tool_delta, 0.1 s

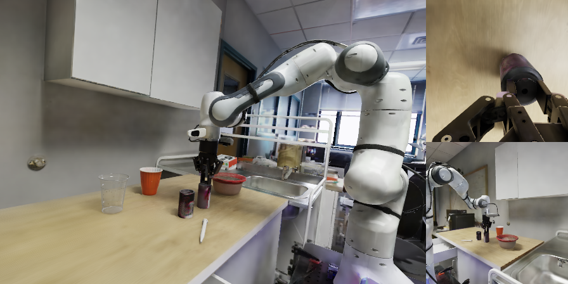R -9 205 817, 1 100 2, 82 0 -57, 30. Camera 464, 1 6 100, 100 -9 0

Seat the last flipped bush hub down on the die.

R499500504499499501514
